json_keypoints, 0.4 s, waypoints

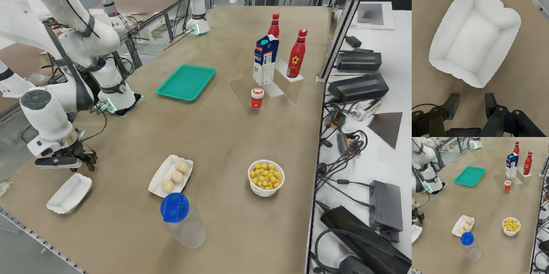R 415 144 26, 12 -21 -97, 52 -82 24, 46. Camera 539 841 642, -55 -34 -76, -41 91 -11
{"arm": {"points": [400.2, 169.6, 142.8, 397.7, 171.2, 18.4, 432.2, 117.3, 34.5]}}

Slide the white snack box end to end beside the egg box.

{"arm": {"points": [423.1, 133.6, 143.0, 405.8, 147.5, 17.7, 469.8, 93.8, 31.5]}}
